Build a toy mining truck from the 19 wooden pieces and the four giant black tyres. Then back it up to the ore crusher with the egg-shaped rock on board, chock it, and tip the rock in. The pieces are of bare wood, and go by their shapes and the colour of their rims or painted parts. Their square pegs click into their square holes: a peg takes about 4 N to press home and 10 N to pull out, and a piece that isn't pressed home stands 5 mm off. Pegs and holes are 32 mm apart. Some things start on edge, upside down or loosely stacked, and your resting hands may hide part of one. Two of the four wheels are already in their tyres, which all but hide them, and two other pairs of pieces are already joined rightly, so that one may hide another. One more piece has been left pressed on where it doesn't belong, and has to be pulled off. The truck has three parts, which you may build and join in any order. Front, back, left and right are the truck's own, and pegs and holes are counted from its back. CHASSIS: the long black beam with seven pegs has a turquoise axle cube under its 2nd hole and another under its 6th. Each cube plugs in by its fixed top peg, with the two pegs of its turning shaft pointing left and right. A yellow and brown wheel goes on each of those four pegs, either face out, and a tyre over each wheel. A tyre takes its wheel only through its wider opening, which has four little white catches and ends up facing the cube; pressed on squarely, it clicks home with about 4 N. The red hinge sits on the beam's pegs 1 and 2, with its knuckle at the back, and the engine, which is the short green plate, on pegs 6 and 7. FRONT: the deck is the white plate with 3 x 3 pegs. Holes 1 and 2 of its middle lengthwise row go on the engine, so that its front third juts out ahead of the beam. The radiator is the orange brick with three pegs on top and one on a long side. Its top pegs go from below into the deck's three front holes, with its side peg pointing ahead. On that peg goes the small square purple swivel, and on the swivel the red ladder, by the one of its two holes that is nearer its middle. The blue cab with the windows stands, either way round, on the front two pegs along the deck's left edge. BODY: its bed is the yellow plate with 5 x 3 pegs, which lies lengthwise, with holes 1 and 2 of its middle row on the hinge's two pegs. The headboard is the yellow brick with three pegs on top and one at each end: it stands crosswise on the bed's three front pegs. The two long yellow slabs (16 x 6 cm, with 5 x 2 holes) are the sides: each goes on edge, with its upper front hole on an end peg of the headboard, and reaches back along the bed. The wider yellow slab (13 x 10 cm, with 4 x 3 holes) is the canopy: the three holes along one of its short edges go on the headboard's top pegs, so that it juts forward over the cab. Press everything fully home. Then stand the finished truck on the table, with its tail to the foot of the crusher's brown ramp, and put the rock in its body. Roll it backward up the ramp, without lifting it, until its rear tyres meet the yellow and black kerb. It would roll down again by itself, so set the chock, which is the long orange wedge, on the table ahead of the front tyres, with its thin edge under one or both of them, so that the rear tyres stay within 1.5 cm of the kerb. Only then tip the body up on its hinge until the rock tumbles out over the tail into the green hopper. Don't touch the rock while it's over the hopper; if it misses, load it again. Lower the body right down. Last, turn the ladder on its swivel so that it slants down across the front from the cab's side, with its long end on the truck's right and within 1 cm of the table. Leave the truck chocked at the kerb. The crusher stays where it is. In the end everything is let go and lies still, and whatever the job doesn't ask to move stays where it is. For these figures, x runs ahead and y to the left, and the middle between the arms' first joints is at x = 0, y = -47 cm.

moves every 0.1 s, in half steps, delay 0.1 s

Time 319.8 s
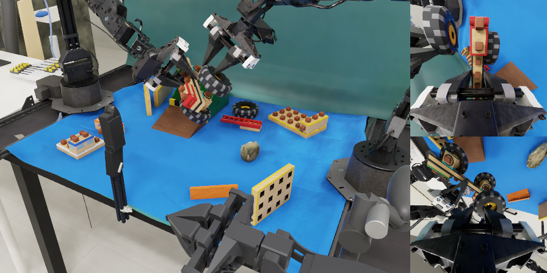C531 R503571455440580505562551440025 L494589472577564501436577501031

R491488497
R491488497
R491488497
R493490496
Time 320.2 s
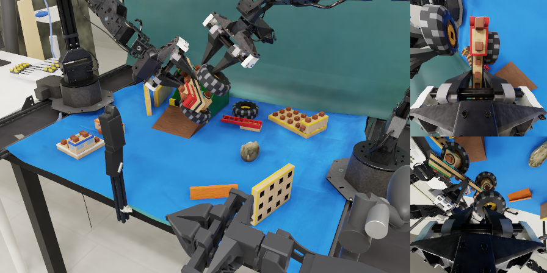C531 R502571455439579505562552441025 L494589472577564501436577501031

R497496497
R498496501
hold
hold
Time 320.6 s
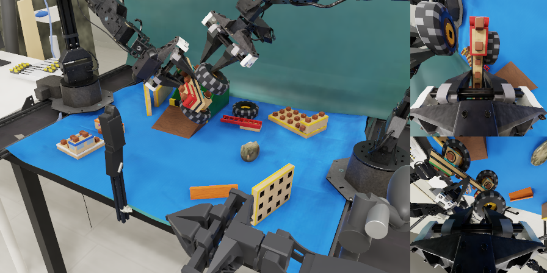C531 R502570455438578505561552441025 L494589472577564501436577501031

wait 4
R505510511494506500490
R508518520489510499490
R514530533485516500490
R518536539485518498490
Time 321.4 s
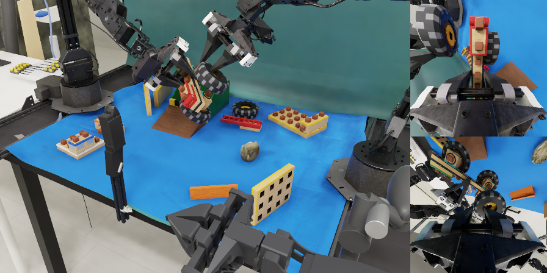C531 R503571458437578504557549434025 L494589472577564501436577501031

R519538534485518498490
R512530519489512499490
R510528514491508498490
R508528512491508498490
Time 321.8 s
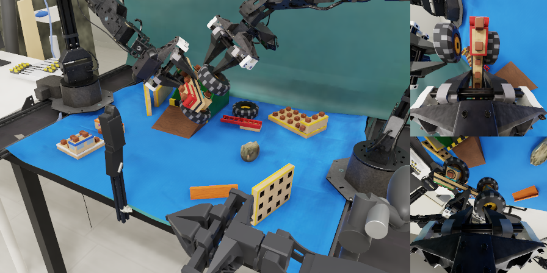C531 R504574462437578504552546428025 L494589472577564501436577501031

R510528514491508497490
R510528514493508498490
R510528514493508498490
R509524508493506498490
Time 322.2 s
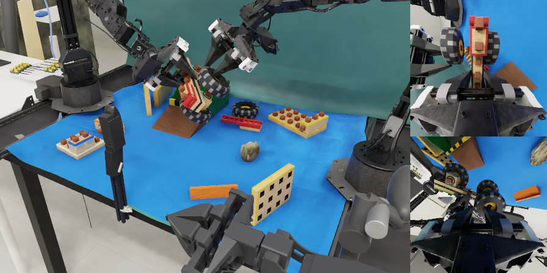C531 R504577464437578504549544425025 L494589472577564501436577501031

R507520504495504497490
R504518501
R504518499
R504518499
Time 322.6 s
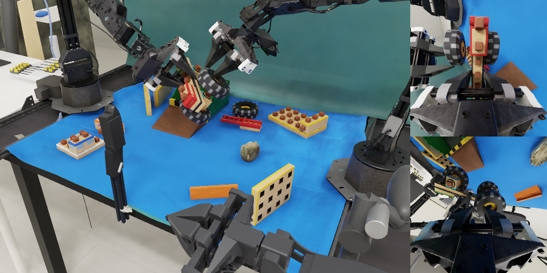C531 R504577465437578505548543424025 L494589472577564501436577501031

R503518497
R501518498
R503518495
R503516497
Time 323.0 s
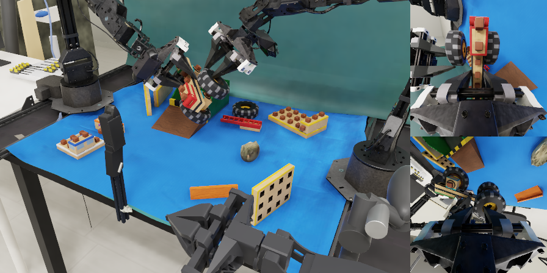C531 R504578465437578505548543423025 L494589472577564501436577501031

R505516494
R505516494
R505514494
R505514494
R503510495
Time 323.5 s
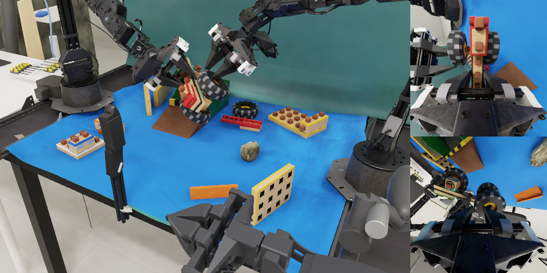C531 R504579465438578505548543423025 L494589472577564501436577501031

R501506498
hold
hold
hold
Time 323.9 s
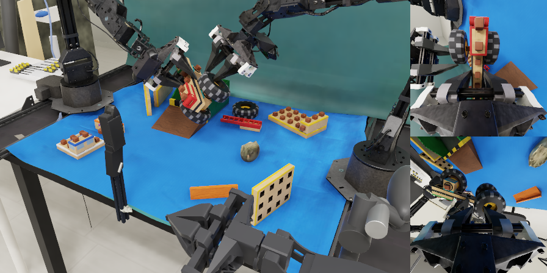C531 R505580465438578504548542423025 L494589472577564501436577501031

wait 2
R500502500
R498504499
hold
R498504499
R498504499
hold
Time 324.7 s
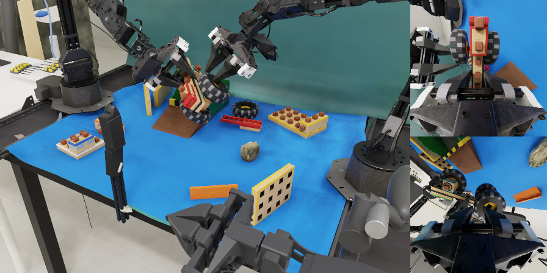C531 R504581465438578504548542423025 L494589472577564501436577501031

R498504501
R496504499
R496506499
R496506499
R498506501
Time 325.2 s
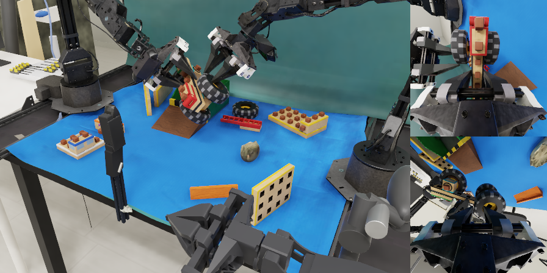C531 R504581465438578504548542423025 L494589472577564501436577500031

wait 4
R498504501
R494508500501502504490
R493510498504502505490
R493510498506502507490
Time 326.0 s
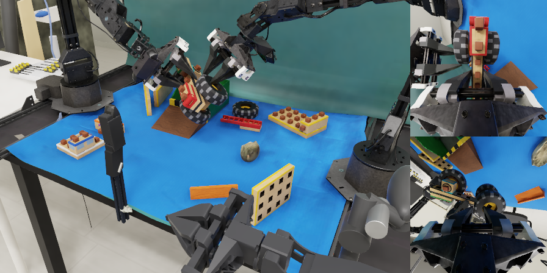C531 R503583465437577505546543422025 L494589472577564501436577501031

R493512498506502505490
R493512498
R494512500 L504498499
R496512499 L506494500
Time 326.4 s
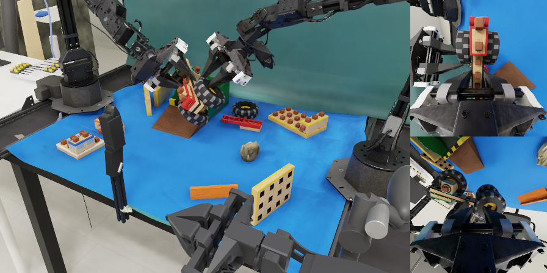C531 R502584465435576508544545422024 L493590472576565501435576501031

R496512499 L506494500
R496512499 L506494500
R496510499 L506494500
R496510499 L507494502
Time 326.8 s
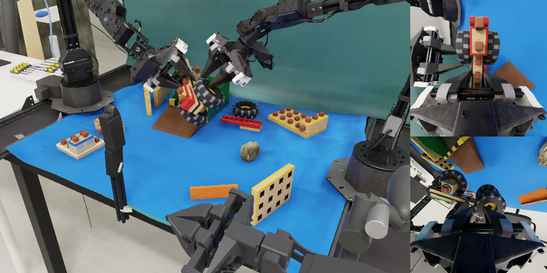C531 R501584465435575508544546422024 L493590472576565501435576501031

R501500502499498498490 L507494502
R505490503496496495490 L507494502
R505492503496496495490 L507494502
R504492505 L505496503
R501496504
hold
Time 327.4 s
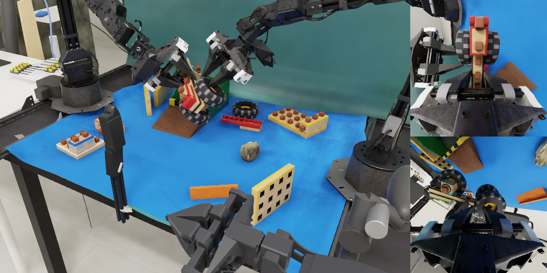C531 R502583465436577506546544422024 L494589472577564501436577501031

hold
hold
hold
hold
hold
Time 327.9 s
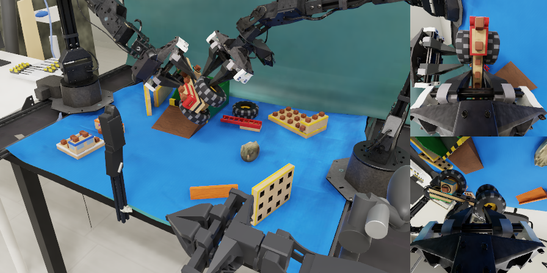C531 R502583465436577505546543422024 L494589472577564501436577501031

R498498501500500500520
R498500501500500500520
R498500501500500500516
hold
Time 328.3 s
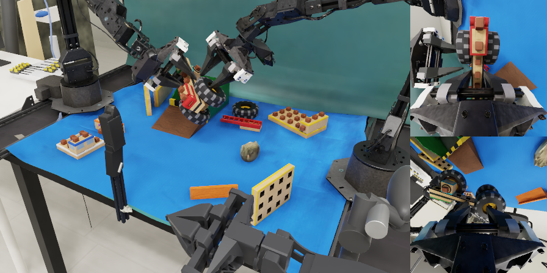C531 R502583465437577505546543423042 L493589472577564501436577501031

hold
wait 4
R520476498
R541454496
R535456498
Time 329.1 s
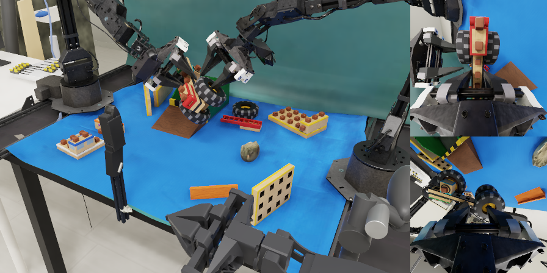C531 R504582464438578503548541423043 L494588472577564501436577501031

R522468504504504505500 L498504501
R509482503 L498504501
R507488502 L498504501
R507490502 L498504501
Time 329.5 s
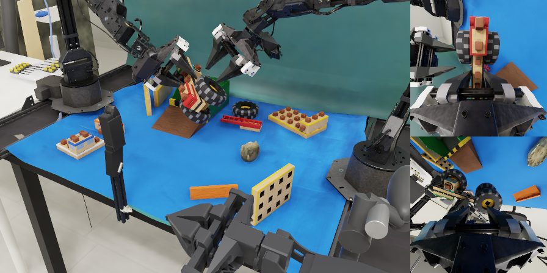C531 R506579464437577505547543423043 L494588472577564501436577501031

R507492502 L498504501
R507496502 L498504501
R505500503
hold
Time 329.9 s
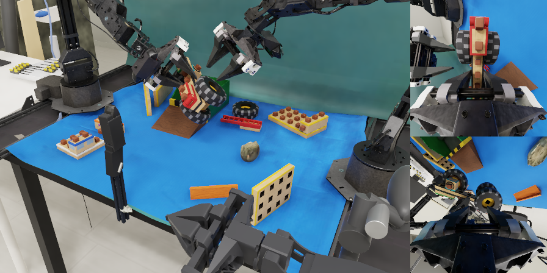C531 R507578464436577506546544423043 L494588472577564501436577501031

hold
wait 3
R512492519497502490500
R526484538495506483500
R545504572493512471500
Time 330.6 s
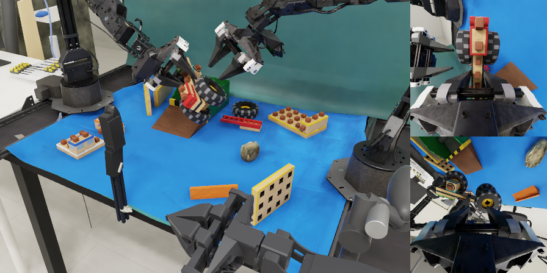C531 R509576467440580505546540421043 L494588472577564501436577501031

R560532595493514462500
R566556603491516457500
R566566601491516457500
R562574596490514459500
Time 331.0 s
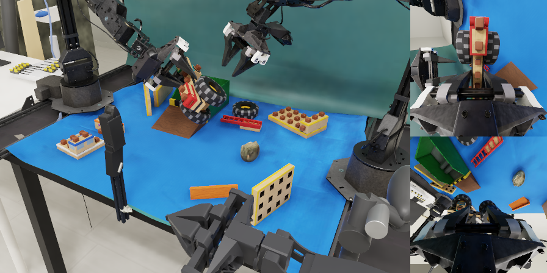C531 R521584483461592506546525415043 L494588472577564501436577501031

R559578593490514461500
R559584591491514463500
R557588587493514462500
R554594582493512464500
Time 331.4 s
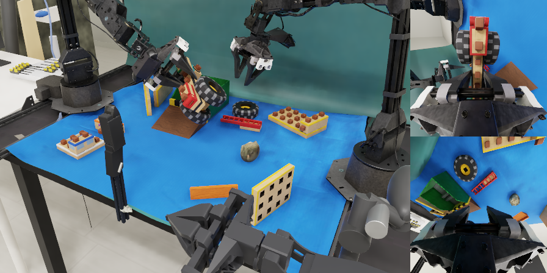C531 R532599499483599503542510410043 L494588472577564501436577501031

R550600575494512466500
R535582554496508478500
R521564534498504486500
R508532519500502494500
